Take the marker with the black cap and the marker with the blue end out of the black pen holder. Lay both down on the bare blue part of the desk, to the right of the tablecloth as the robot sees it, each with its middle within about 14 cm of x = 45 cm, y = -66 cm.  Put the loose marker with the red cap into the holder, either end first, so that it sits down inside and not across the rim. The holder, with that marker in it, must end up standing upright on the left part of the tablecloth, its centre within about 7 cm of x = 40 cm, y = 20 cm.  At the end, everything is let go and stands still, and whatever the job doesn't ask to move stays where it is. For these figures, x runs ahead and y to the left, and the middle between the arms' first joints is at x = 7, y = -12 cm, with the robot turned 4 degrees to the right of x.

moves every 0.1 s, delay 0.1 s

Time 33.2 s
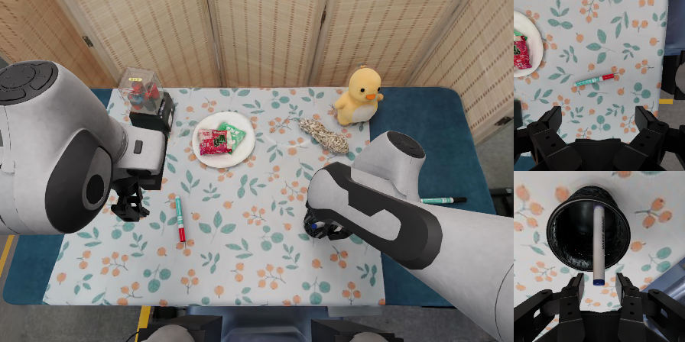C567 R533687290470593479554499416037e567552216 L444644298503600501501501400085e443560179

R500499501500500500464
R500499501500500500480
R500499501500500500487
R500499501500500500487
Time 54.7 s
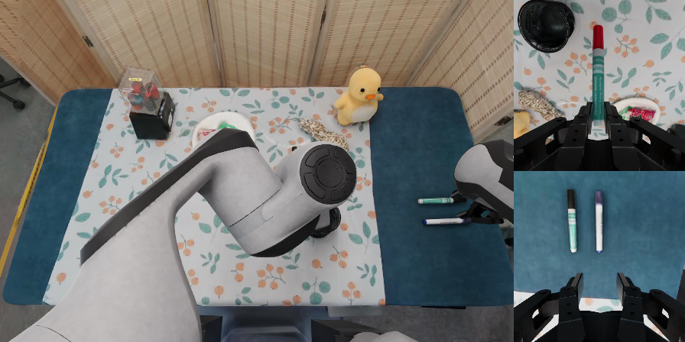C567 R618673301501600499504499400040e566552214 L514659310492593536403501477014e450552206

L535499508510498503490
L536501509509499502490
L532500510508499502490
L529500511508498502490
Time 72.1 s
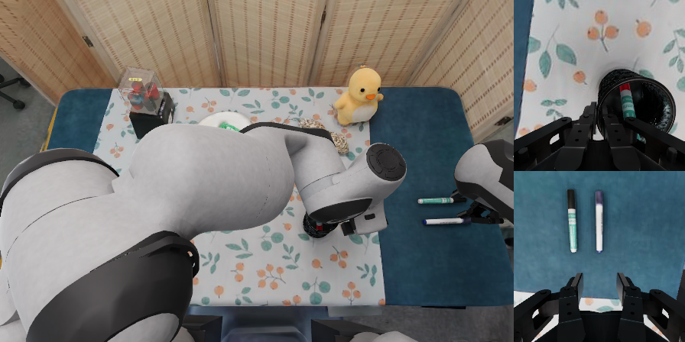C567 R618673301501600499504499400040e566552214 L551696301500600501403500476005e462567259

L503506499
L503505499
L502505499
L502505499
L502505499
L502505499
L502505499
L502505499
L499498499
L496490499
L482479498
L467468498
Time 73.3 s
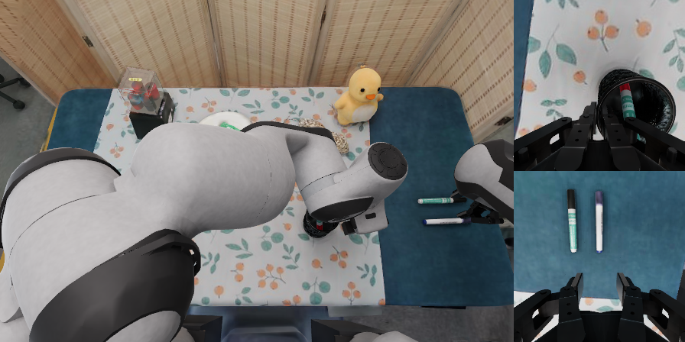C567 R618673301501600499504499400040e566552214 L551697302499600501403500476005e463567259

L453469496
L439473494
L432480490502499503495
L445487487503499503495
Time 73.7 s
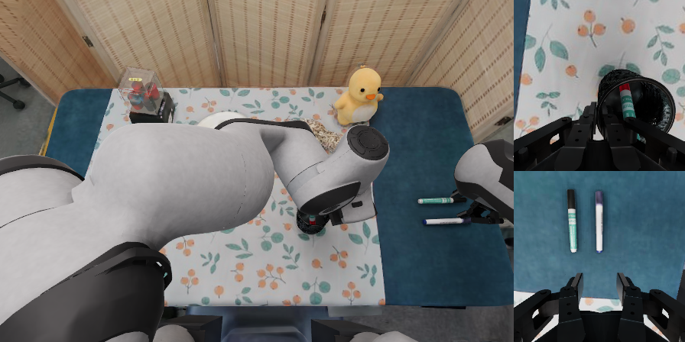C567 R618673301501600499504499400040e566552214 L543691304503600496403502477005e457563254

L447491487504499503495
L447493487504498502495
L443494488503498502495
L448495492504498502495
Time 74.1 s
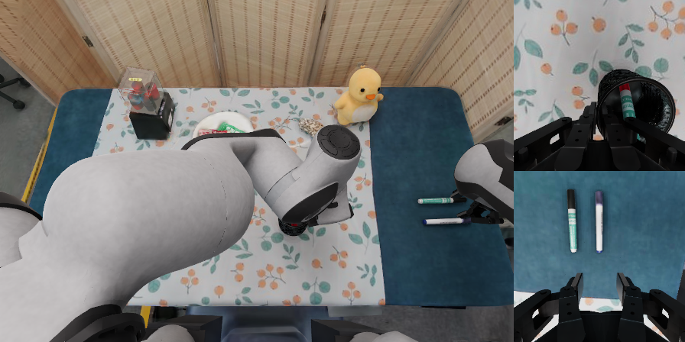C567 R618673301501600499504499400040e566552214 L531689302502600496403501477005e455558243

L445495494505498503495
L444495493505498503495
L440495493504498502495
L446495494505498502495
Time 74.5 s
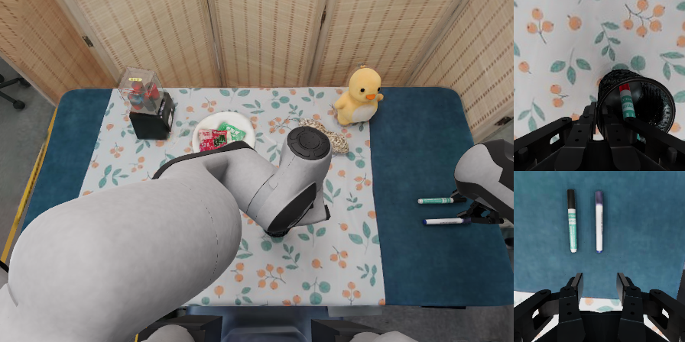C567 R618673301501600499504499400040e566552214 L520689301502600495402501478005e455555234

L444495496505497503495
L443495495505497503495
L440495494505497502495
L449495494505497502495
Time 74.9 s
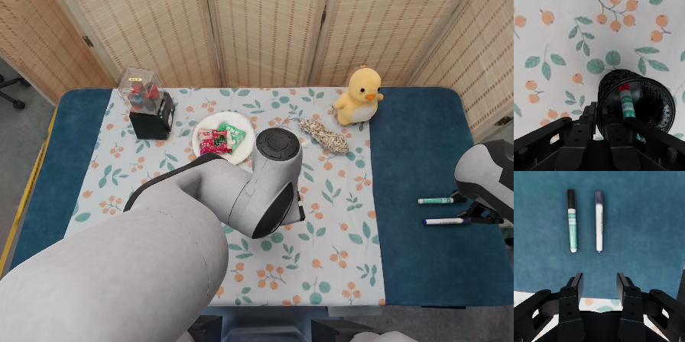C567 R618673301501600499504499400040e566552214 L506689300501600495402500478005e457553225

L448495493505497502495
L448494492505497501495
L444494492504497501495
L451494492504497501495
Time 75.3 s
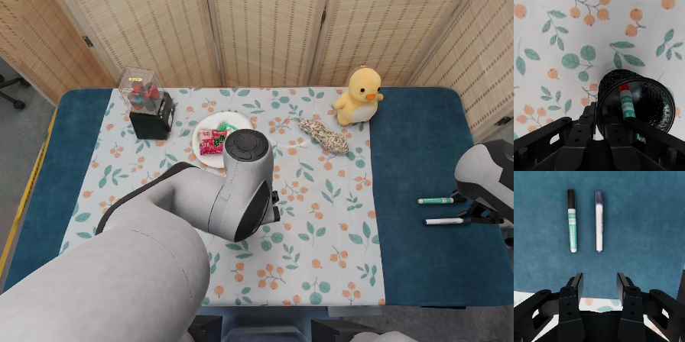C567 R618673301501600499504499400040e566552214 L493689300501600496402500478005e456553219

L450494492504497501495
L450494491504498500495
L446494490504498500495
L454494490504497500495
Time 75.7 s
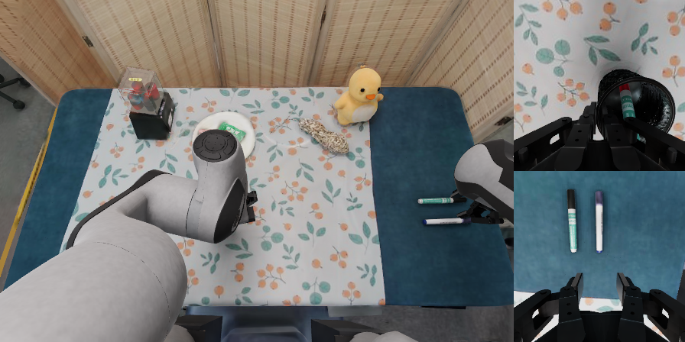C567 R618673301501600499504499400040e566552214 L481689300500600496402499478005e455552215

L453494490504497501495
L451494491504497501495
L446494491504497501495
L452494492504497501495
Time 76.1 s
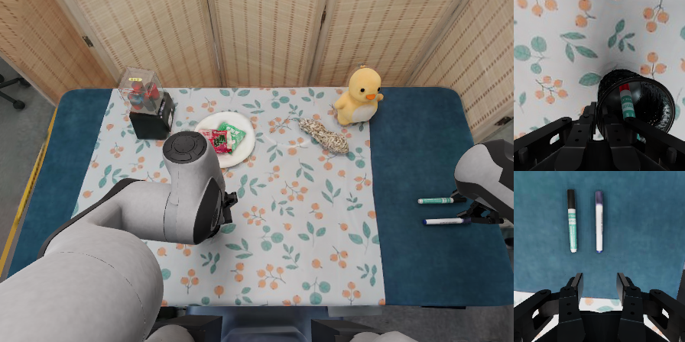C567 R618673301501600499504499400040e566552214 L469689299501600496402500478005e454552212

L450494491504497501495
L448494491504498501495
L444494491504498502495
L451495491504498502495
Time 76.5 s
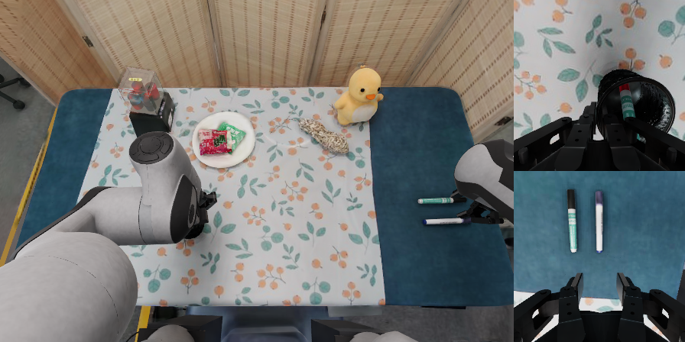C567 R618673301501600499504499400040e566552214 L459689299502600496403501478005e453552210

L452499490504498503495
L456503490504499503495
L459505490503499503495
L465505490503499503495
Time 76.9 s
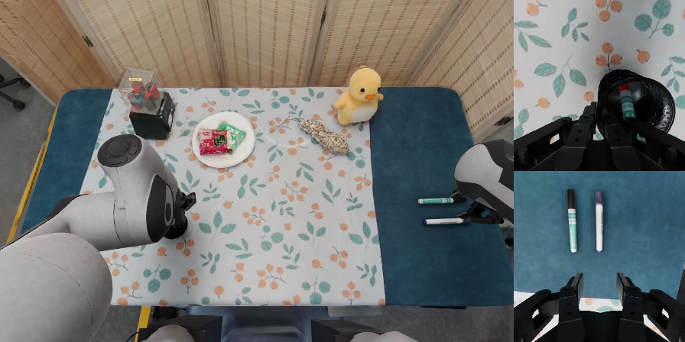C567 R618673301501600499504499400040e566552214 L445690298502600497403501477005e452552211

L473508491502498502495
L480511492502499502495
L484514493
L486515494
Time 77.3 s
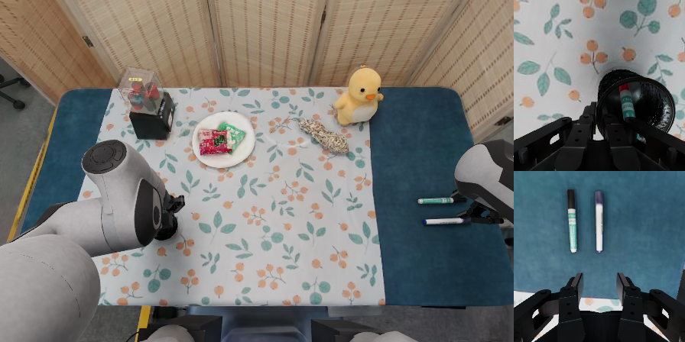C567 R618673301501600499504499400040e566552214 L439691298501600498403501477005e451552211

L487515494
L487514494
L488513494
L489513494
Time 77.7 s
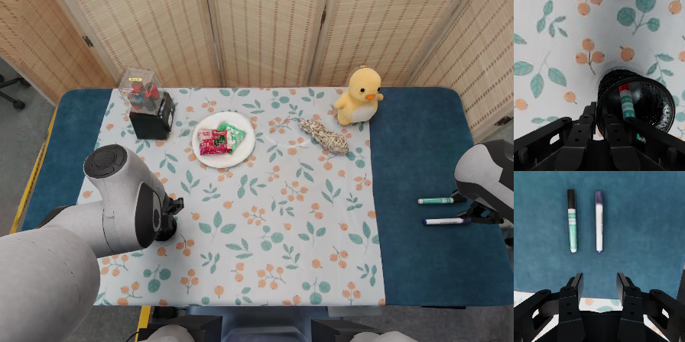C567 R618673301501600499504499400040e566552214 L438695297501600498403500477005e450552215

L490510494
L491507494
L491505494
L491505494
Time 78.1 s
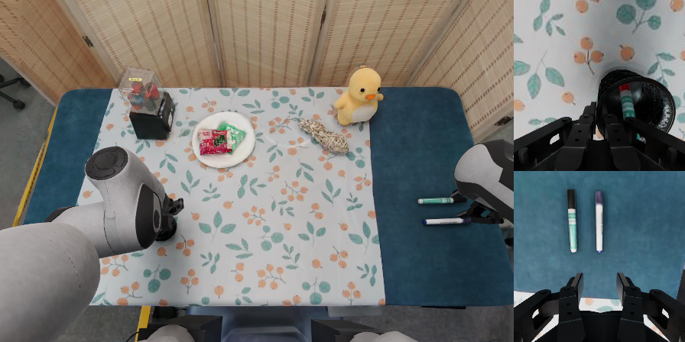C567 R618673301501600499504499400040e566552214 L437696298501600499403500477005e449552217

L492505493
L494505493
L494505493
L494505493
L494505493
L494505493
L494505493
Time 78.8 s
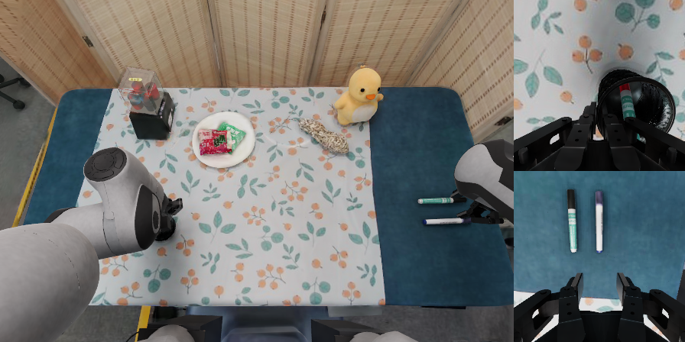C567 R618673301501600499504499400040e566552214 L437696298500600499403500477005e449552217

L495504493
L495504493
L495504493500499500535
L495504493500499500535
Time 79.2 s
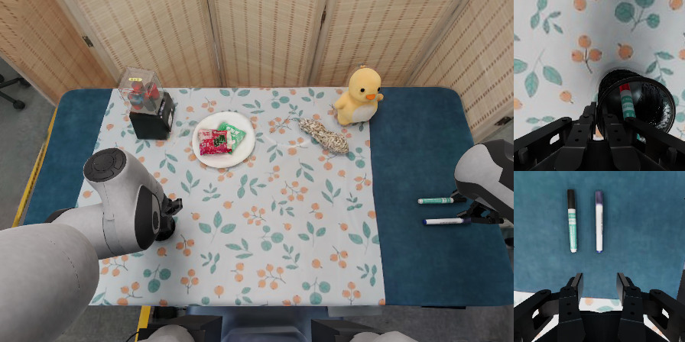C567 R618673301501600499504499400040e566552214 L436696298500600500403500477005e449552217

L495503493500499500535
L496502495500499500524
L497493497500499500512
L498486498
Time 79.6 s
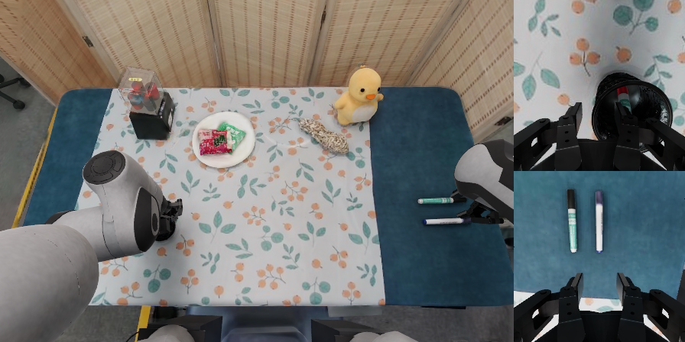C567 R618673301501600499504499400040e566552214 L436697296500600499403500476039e449552217

L498466498
L498446498
L498428499
L500417499503500501500
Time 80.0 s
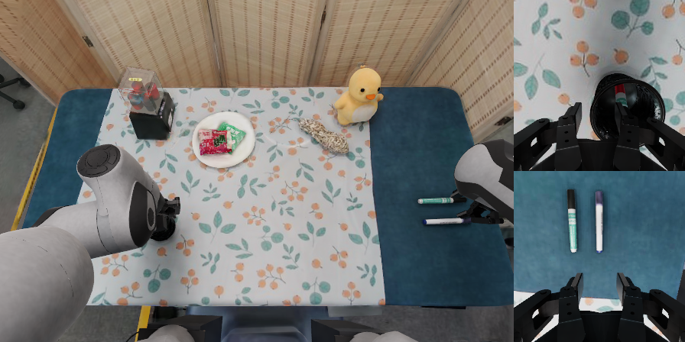C567 R618673301501600499504499400040e566552214 L435692296501600496403500476040e450552213

L502427497504500501500
L503442494504500501500
L504464492
L504480492
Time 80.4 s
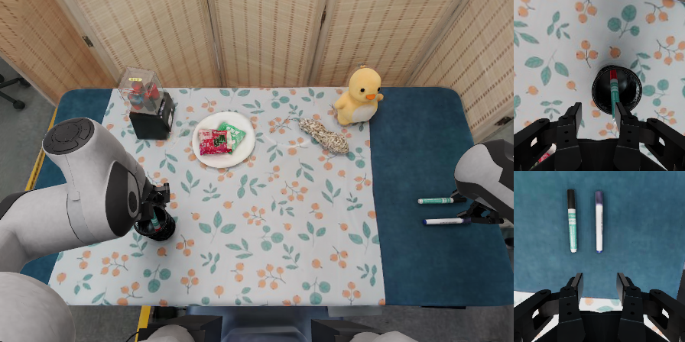C567 R618673301501600499504499400040e566552214 L434674298500600499403500475040e455555197

L504490493
L504493494
L504494494
L504494494
L504494494
L504494494
L504494494
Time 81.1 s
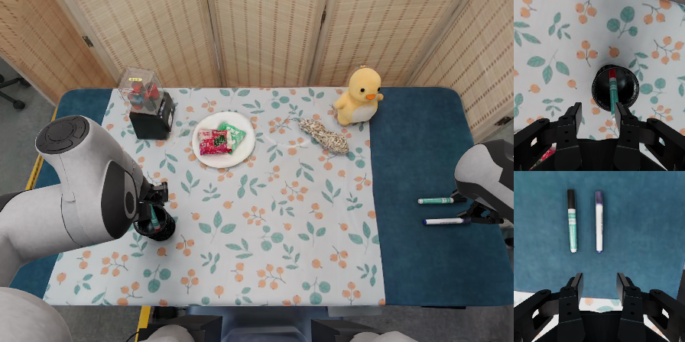C567 R618673301501600499504499400040e566552214 L434672297500600500403500475040e456555194

L504494495
L503493496
L502494497
L501496498
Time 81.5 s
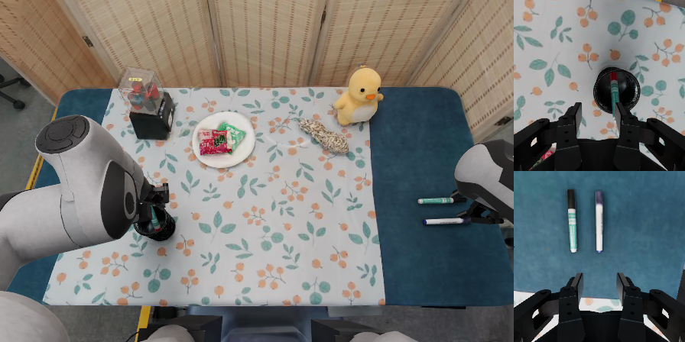C567 R618673301501600499504499400040e566552214 L435671297500600499403500476040e456556193

L500498498
L500500498
L500501498
L500501498
